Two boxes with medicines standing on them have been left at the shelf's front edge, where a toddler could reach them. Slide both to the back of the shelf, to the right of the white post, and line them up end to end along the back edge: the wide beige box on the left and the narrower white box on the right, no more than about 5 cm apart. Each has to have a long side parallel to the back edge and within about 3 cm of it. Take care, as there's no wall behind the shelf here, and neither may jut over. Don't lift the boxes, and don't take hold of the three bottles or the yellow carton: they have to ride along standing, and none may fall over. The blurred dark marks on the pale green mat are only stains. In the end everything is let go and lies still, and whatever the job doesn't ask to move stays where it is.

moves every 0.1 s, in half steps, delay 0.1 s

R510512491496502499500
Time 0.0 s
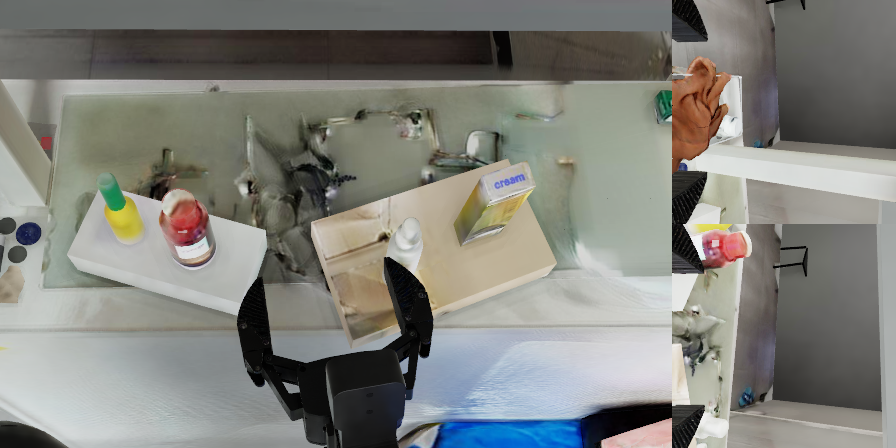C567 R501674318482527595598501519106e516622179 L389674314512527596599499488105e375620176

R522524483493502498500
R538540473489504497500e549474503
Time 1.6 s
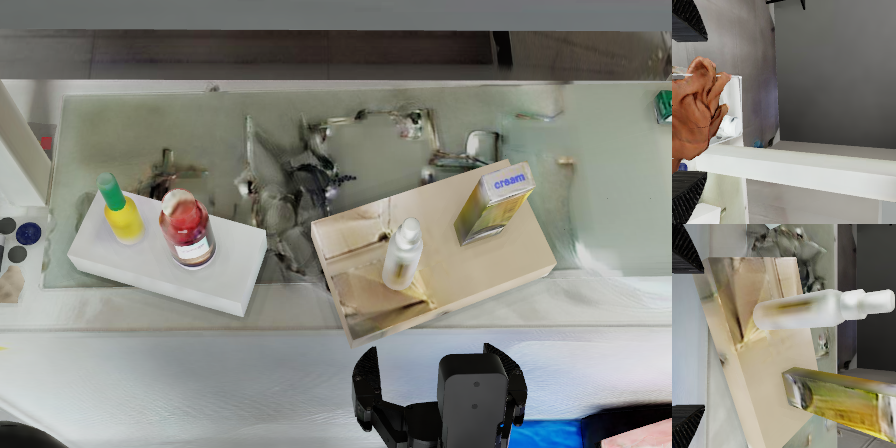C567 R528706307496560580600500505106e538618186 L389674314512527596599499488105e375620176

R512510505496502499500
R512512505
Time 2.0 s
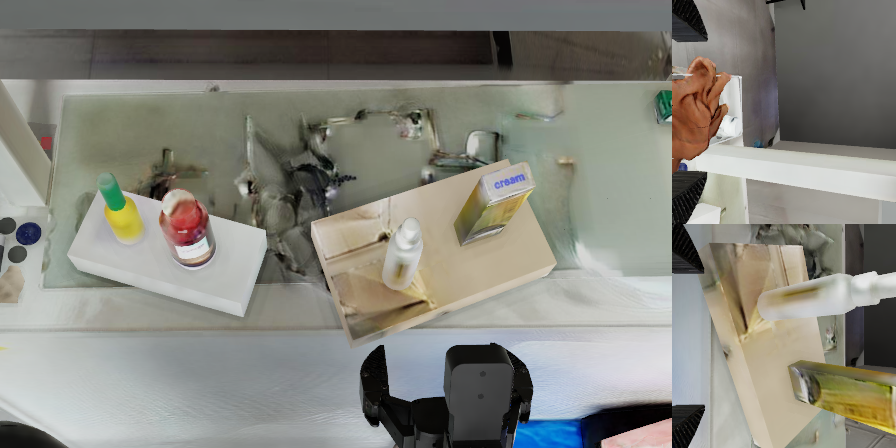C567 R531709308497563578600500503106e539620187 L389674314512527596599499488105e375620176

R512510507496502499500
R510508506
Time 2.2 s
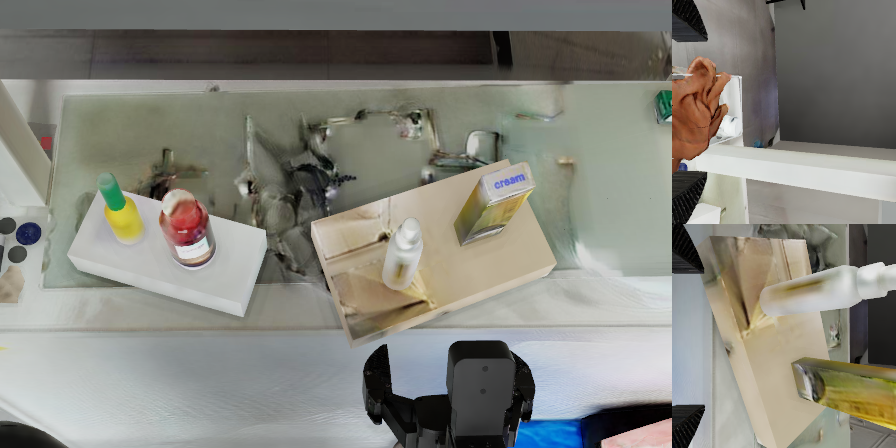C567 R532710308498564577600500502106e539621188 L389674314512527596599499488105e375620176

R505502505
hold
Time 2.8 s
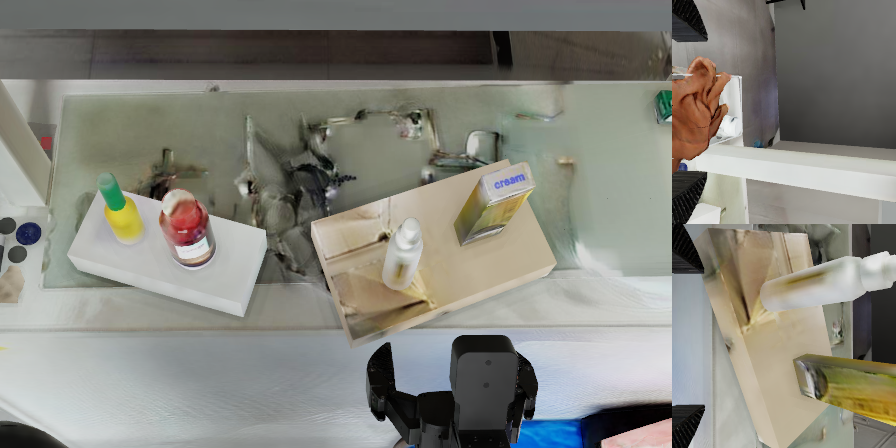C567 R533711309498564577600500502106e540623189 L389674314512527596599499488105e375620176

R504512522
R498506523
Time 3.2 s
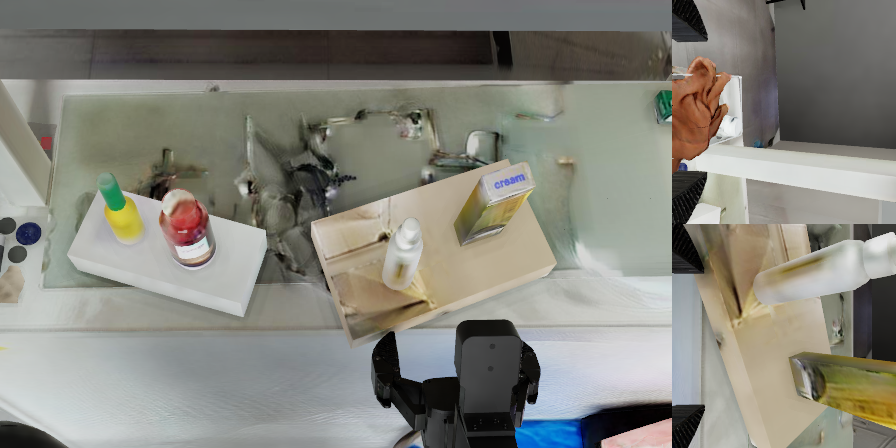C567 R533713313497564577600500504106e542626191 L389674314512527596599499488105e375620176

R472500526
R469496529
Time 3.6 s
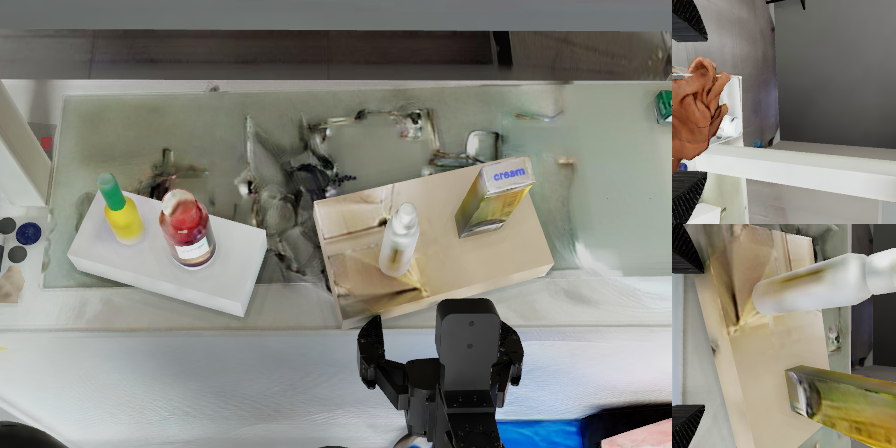C567 R529713318498565576600500503106e542631195 L389674314512527596599499488105e375620176

R474496532
R472496533
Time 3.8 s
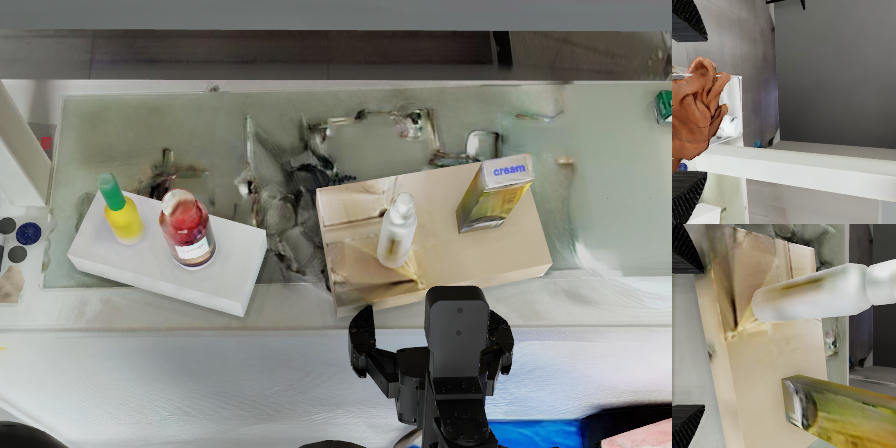C567 R527713321498565576600500503106e543633197 L389674314512527596599499488105e375620176

R474496532
R474496534
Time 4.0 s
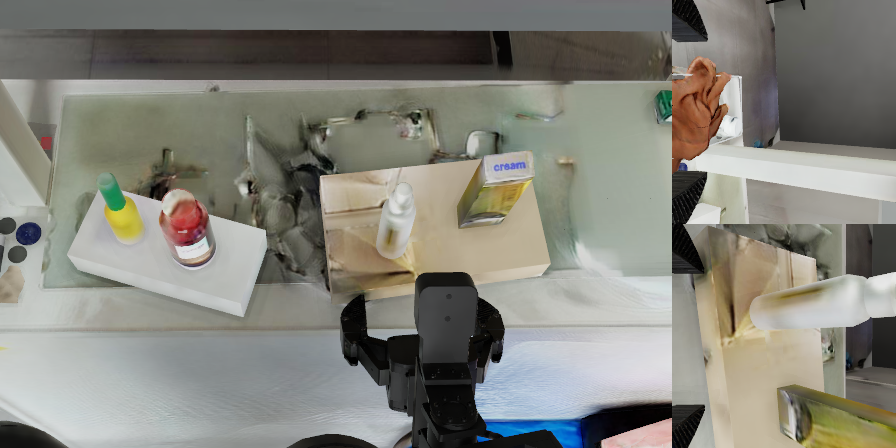C567 R525713323498565576600500503106e543635199 L389674314512527596599499488105e375620176

R480496534
R483496536
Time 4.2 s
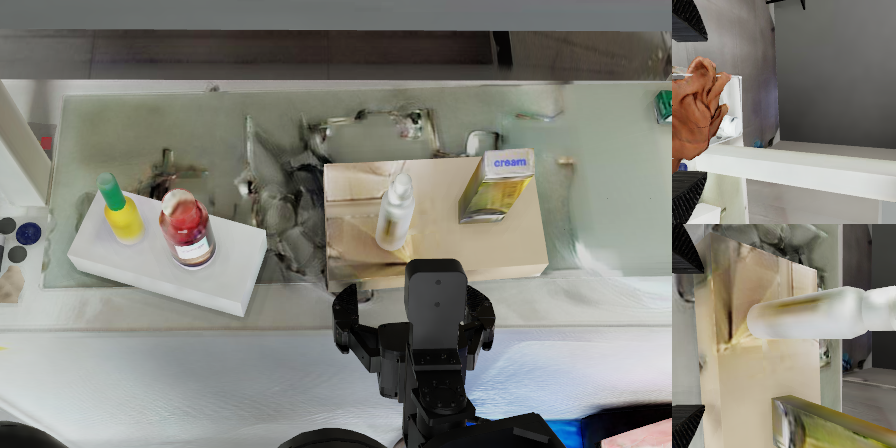C567 R523713326497565576600500504106e543638201 L389674314512527596599499488105e375620176

R491498536
R494498537
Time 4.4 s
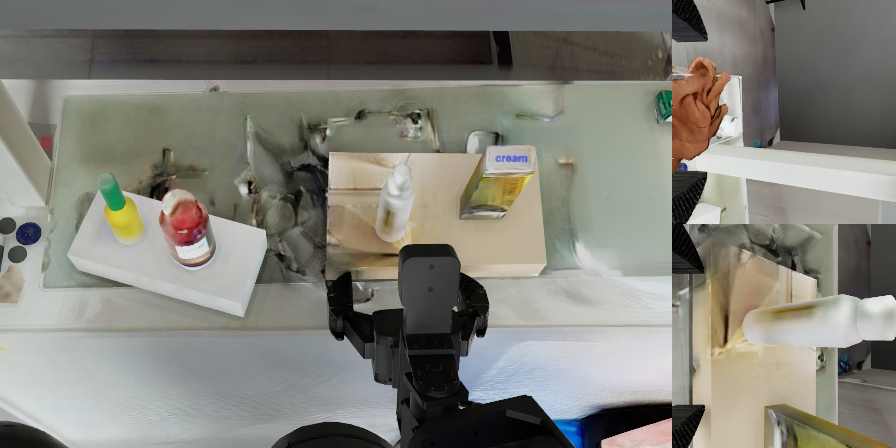C567 R522713330497565576600500504106e543641205 L389674314512527596599499488105e375620176

R496498538
R496498538
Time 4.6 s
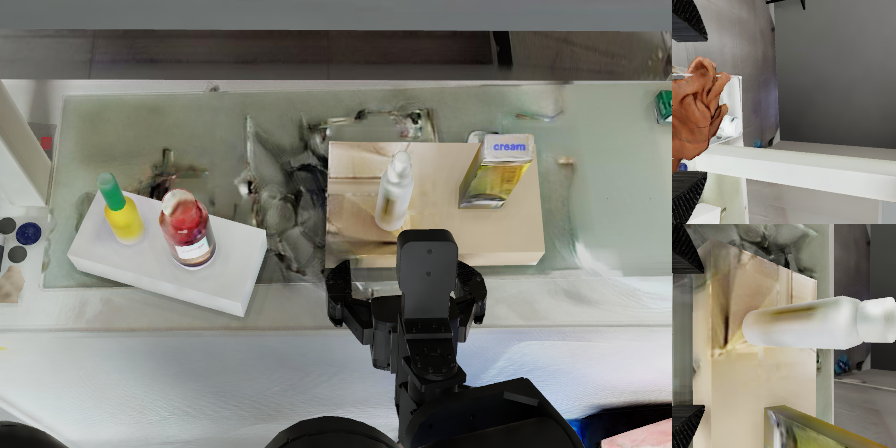C567 R522713334497565576600500504106e543644208 L389674314512527596599499488105e375620176

R496496538
R496496538
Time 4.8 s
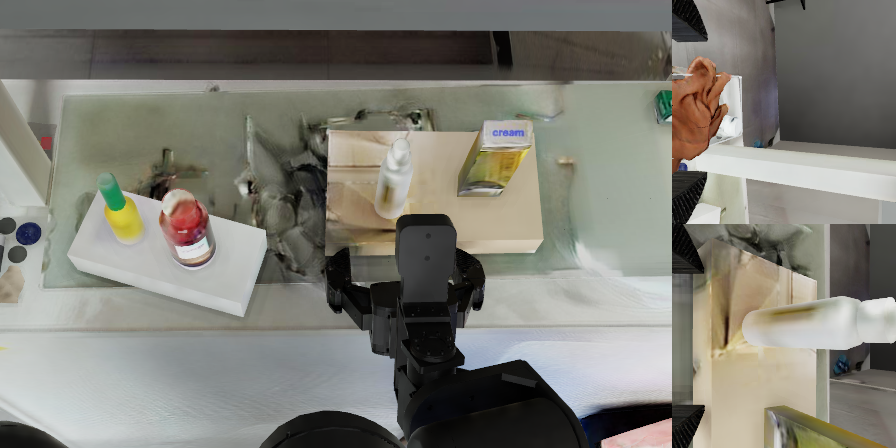C567 R522713338497565576600500504106e544646211 L389674314512527596599499488105e375620176

R498498538
R497498536
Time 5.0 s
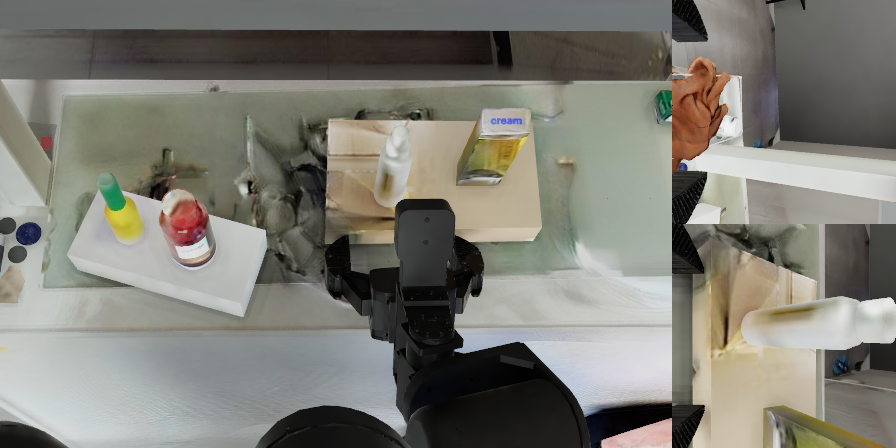C567 R522713341497564576600500504106e544648214 L389674314512527596599499488105e375620176

R498498530
R496498524
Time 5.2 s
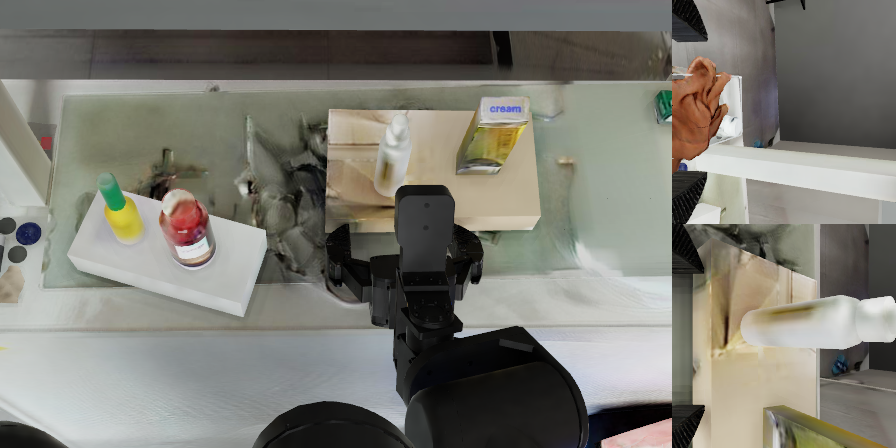C567 R522713344497564576600500504106e544650216 L389674314512527596599499488105e375620176

R506498500500498500500
R516496481
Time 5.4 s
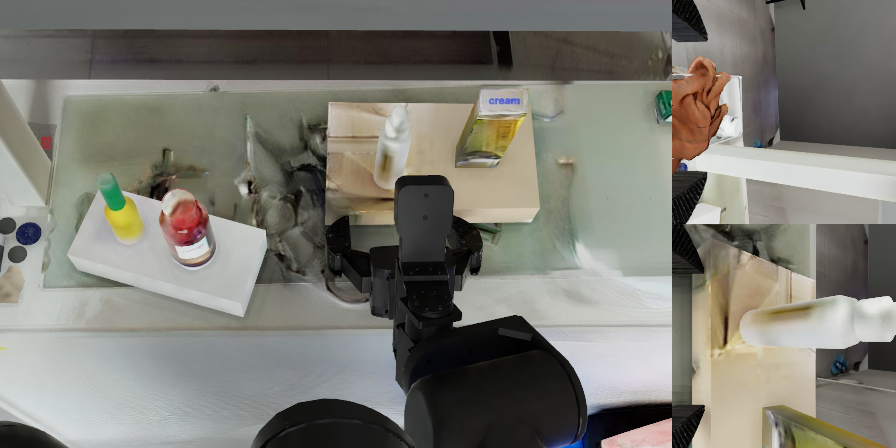C567 R522713345497564576600500504106e544649217 L389674314512527596599499488105e375620176

R541496470500494500500
R559496471500488500500
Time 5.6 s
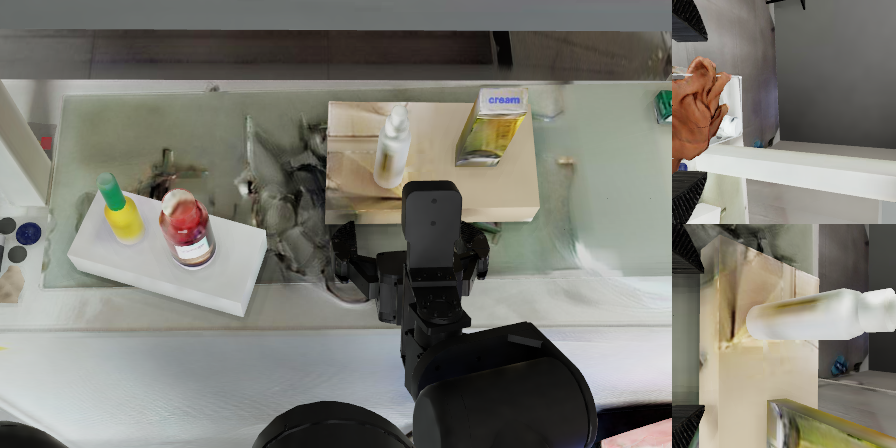C567 R524712342494564577600501507106e546646215 L389674314512527596599499488105e375620176

R560498477499492498500
R562500485499490498500
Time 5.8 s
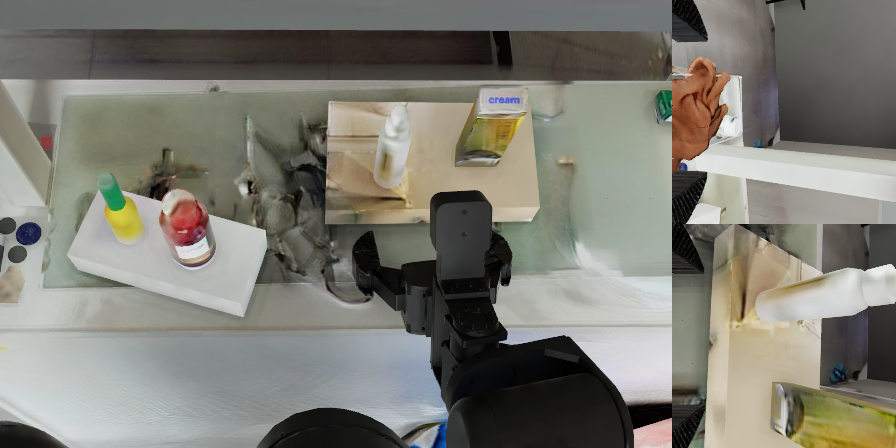C567 R531712340492564576599500510106e549642213 L389674314512527596599499488105e375620176

R566502492500486500500
R572502497499488498500
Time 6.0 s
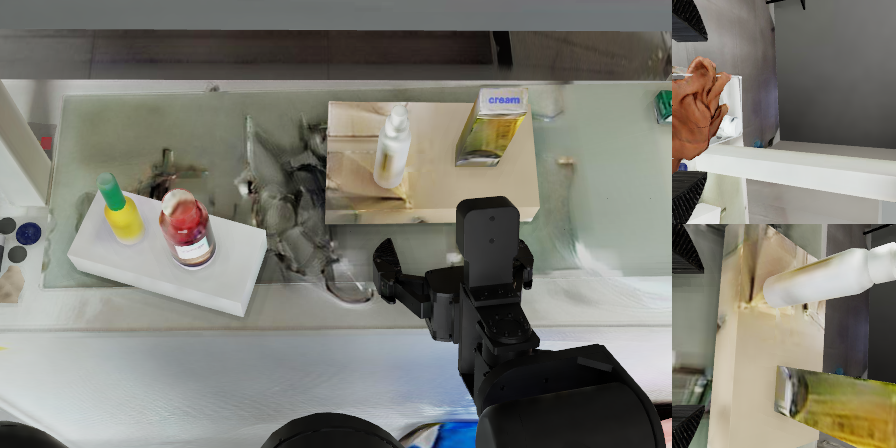C567 R537712339487564576599501516106e552639212 L389674314512527596599499488105e375620176

R564502507499482498500
R555502518499474498500
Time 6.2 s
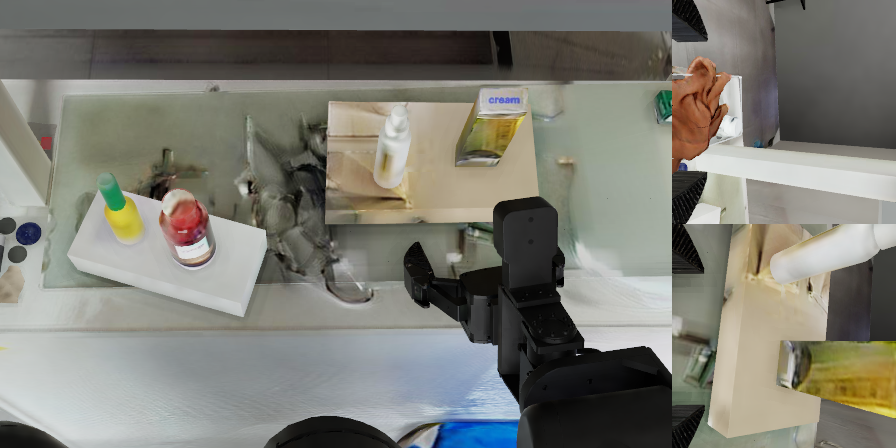C567 R542712340482564574598502522106e556636214 L389674314512527596599499488105e375620176

R549502520501480496500
R528500526501480498500
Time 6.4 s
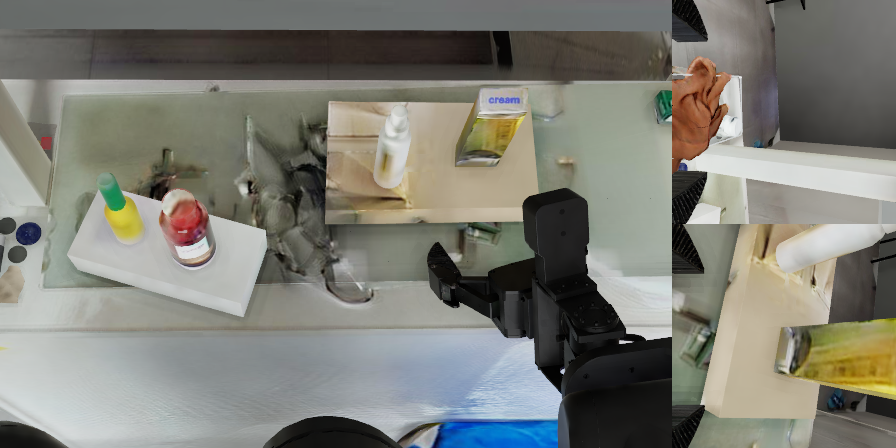C567 R547712342477564573595500530106e559634218 L389674314512527596599499488105e375620176

R512502528500478500500
R510500528500480500500
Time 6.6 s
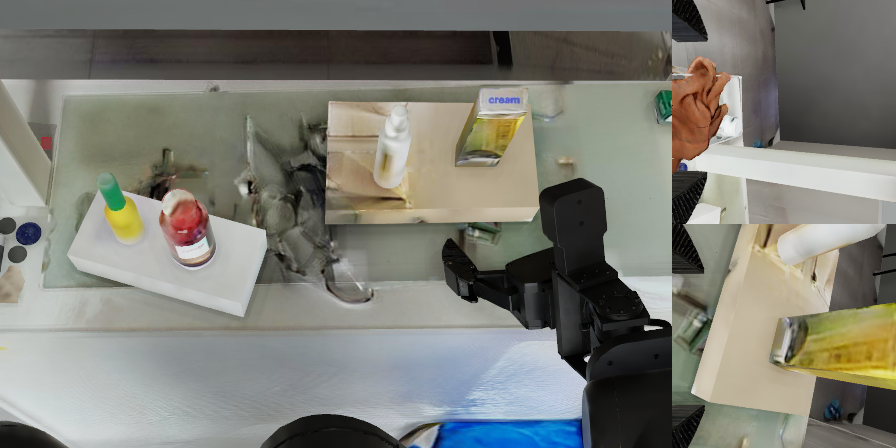C567 R548712344471564571593500537106e562634221 L389674314512527596599499488105e375620176

R506502521500484500500
R500502516499488498500
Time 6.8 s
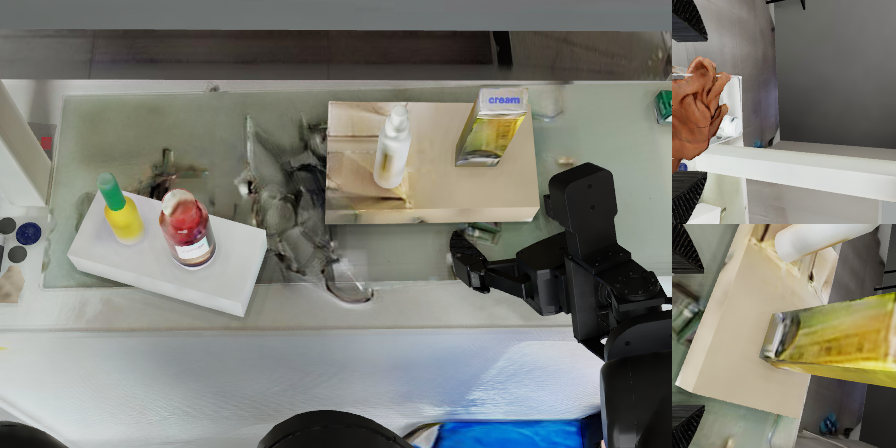C567 R549712346468564569591501541106e563633224 L389674314512527596599499488105e375620176

R496504516500488500500
R494502514500488500500
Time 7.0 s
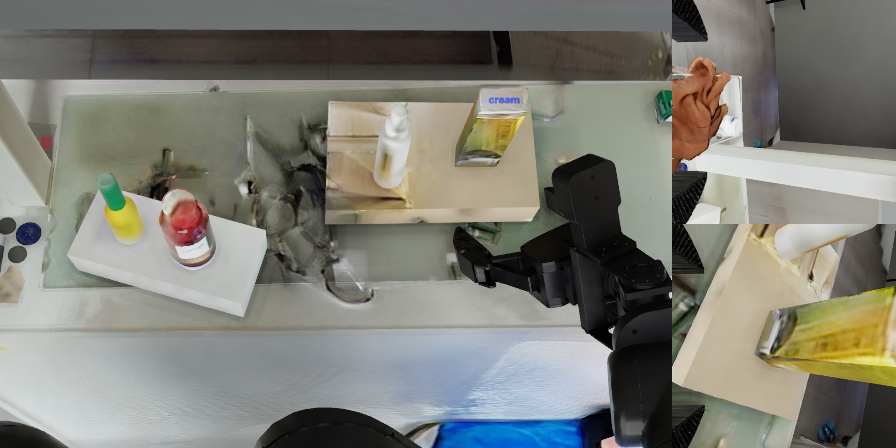C567 R549712348464564568589500546106e565633228 L389674314512527596599499488105e375620176

R497502513500490500500
R494502514502490499500
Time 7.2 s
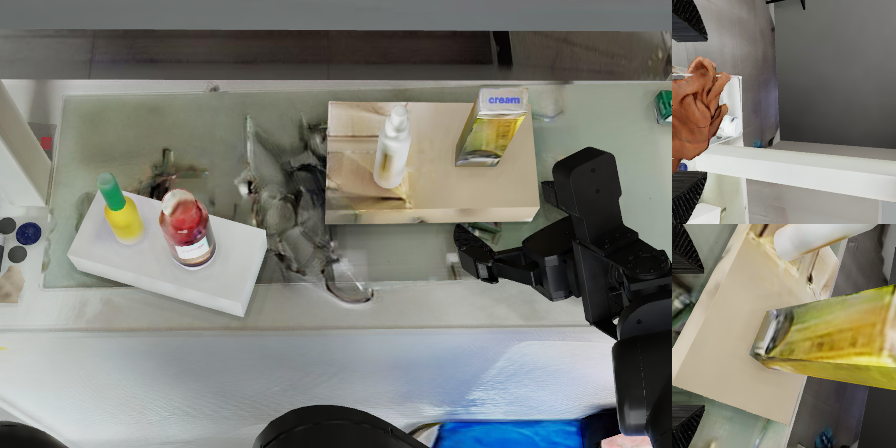C567 R549713349463565567587500548106e565633230 L389674314512527596599499488105e375620176

R496502509502494499500
R497502503
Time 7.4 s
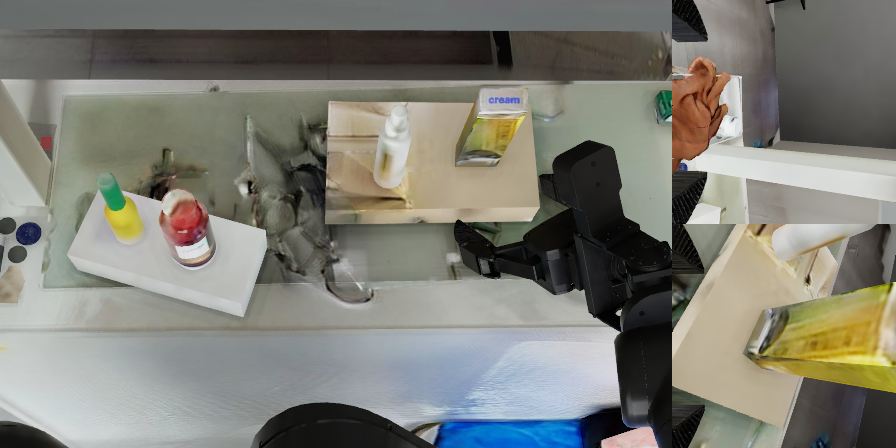C567 R549713351461564566586500551106e566633231 L389674314512527596599499488105e375620176

hold
hold
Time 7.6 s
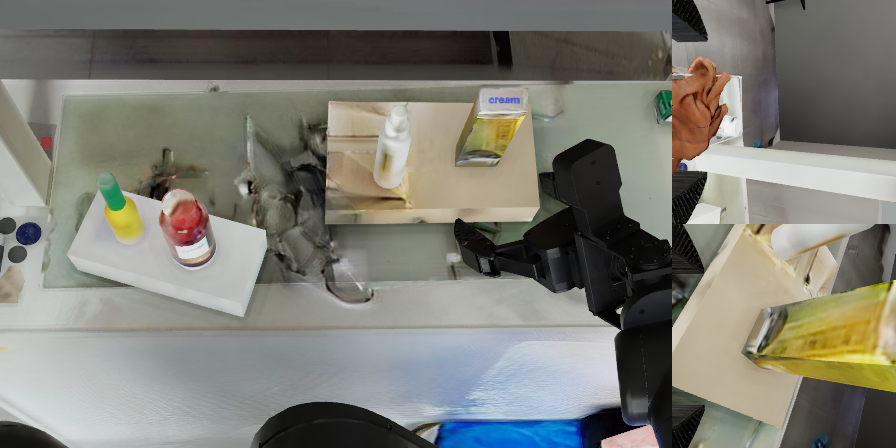C567 R549713351461564566586500551106e566633232 L389674314512527596599499488105e375620176

hold
hold
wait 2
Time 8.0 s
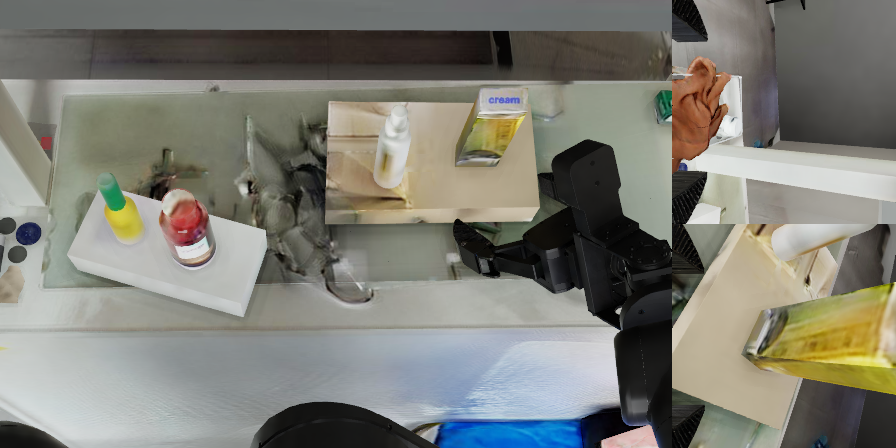C567 R548713351461564566586500551106e566633232 L389674314512527596599499488105e375620176

hold
R494500502
R487500506
R481500507
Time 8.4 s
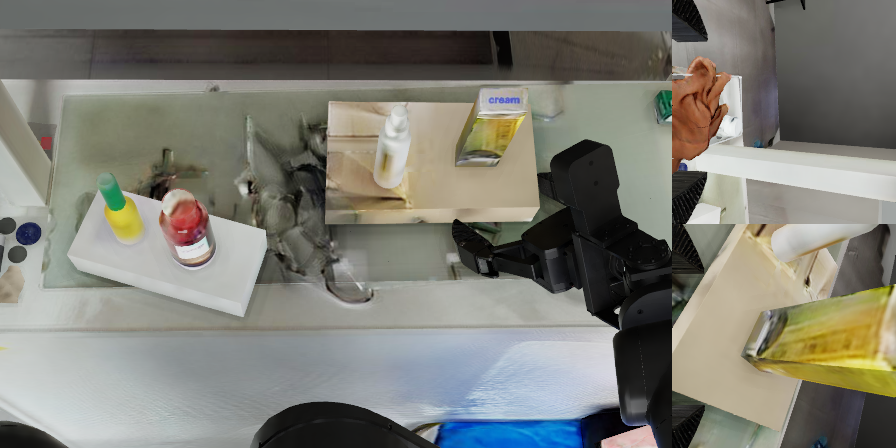C567 R548713351461564566586500551106e565633232 L389674314512527596599499488105e375620176

R479500508
R473500507
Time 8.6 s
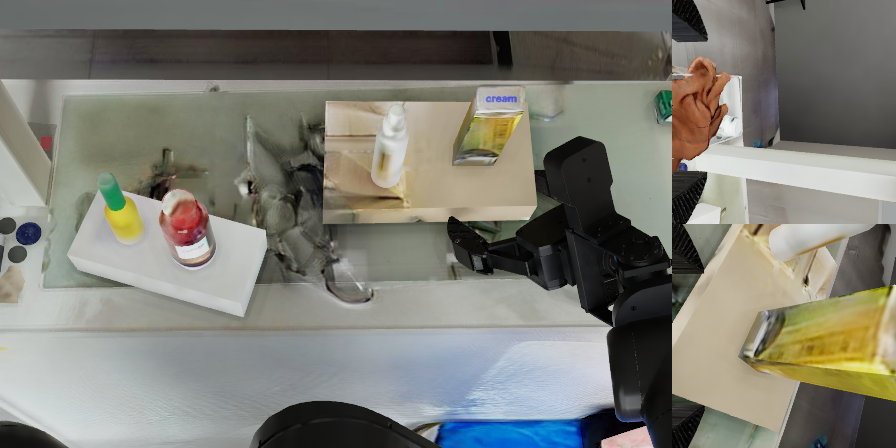C567 R547713352461564566586499551106e565634232 L389674314512527596599499488105e375620176

R469500508
R463500508
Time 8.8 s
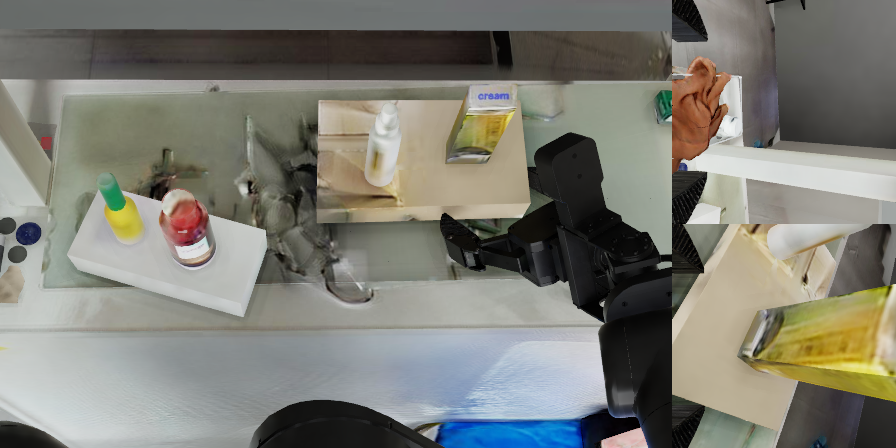C567 R544713353461564566586499551106e565634233 L389674314512527596599499488105e375620176

R461500509
R460500507499498502500
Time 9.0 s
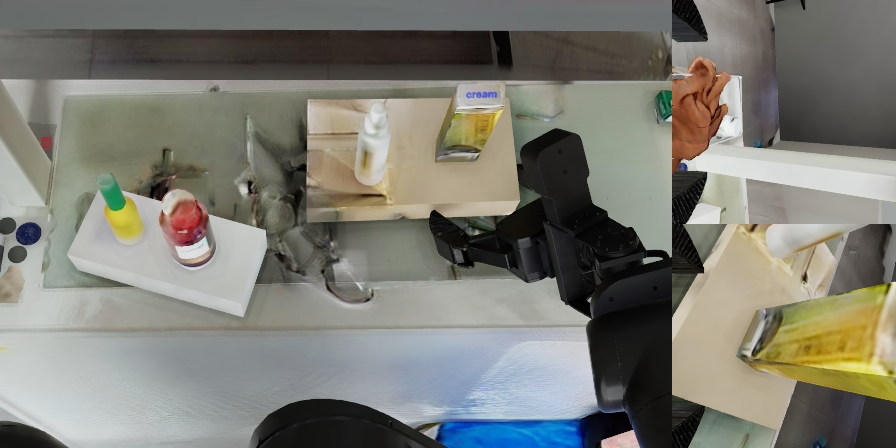C567 R541713354461564566586499551106e565635234 L389674314512527596599499488105e375620176

R460500507
R460500507
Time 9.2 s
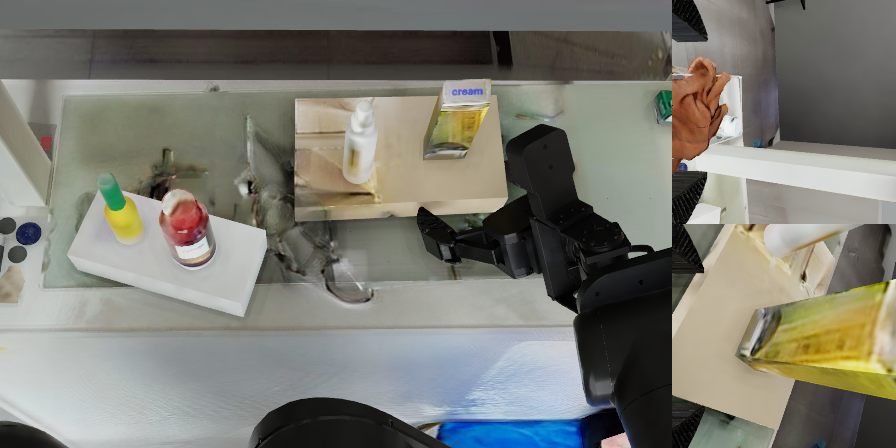C567 R537713355461565565585499552106e565636235 L389674314512527596599499488105e375620176

R458500507
R458500505
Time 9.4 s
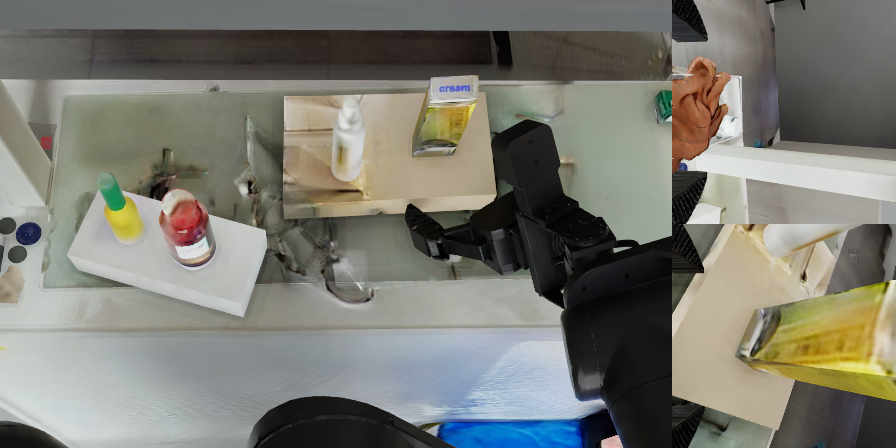C567 R534713356461565565585499552106e564637235 L389674314512527596599499488105e375620176

R458500505
R458500505
